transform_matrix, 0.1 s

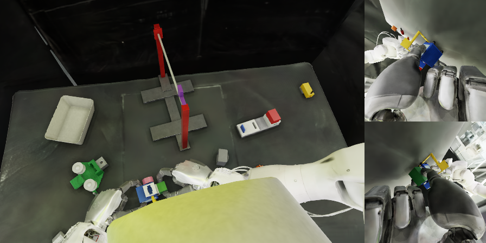R 303 69 32, -13 72 -68, -98 -20 -1, 25, tips -49 -79 197, -46 -113 198, -27 -77 97, -7 -79 92, 11 -86 82. L 288 144 31, 15 -69 -71, 98 21 0, 42, tips -51 68 197, -52 122 197, -27 78 98, -5 80 94, 13 86 84. Camera 171 32 800, 41 -7 -91, -17 -99 0
right matrix: 0.145 -0.980 -0.133 0.303 -0.670 -0.196 0.716 0.069 -0.728 -0.015 -0.685 0.032; gripper: 0.025; thumb: -0.049 -0.079 0.197; index: -0.046 -0.113 0.198; middle: -0.027 -0.077 0.097; ring: -0.007 -0.079 0.092; little: 0.011 -0.086 0.082
left matrix: -0.144 0.979 0.146 0.288 0.692 0.205 -0.692 0.144 -0.707 0.001 -0.707 0.031; gripper: 0.042; thumb: -0.051 0.068 0.197; index: -0.052 0.122 0.197; middle: -0.027 0.078 0.098; ring: -0.005 0.080 0.094; little: 0.013 0.086 0.084

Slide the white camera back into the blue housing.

right matrix: 0.144 -0.981 -0.133 0.303 -0.669 -0.195 0.717 0.073 -0.729 -0.015 -0.684 0.032; gripper: 0.000
left matrix: -0.145 0.979 0.146 0.289 0.692 0.206 -0.692 0.143 -0.707 0.001 -0.707 0.030; gripper: 0.000; ring: -0.005 0.079 0.094
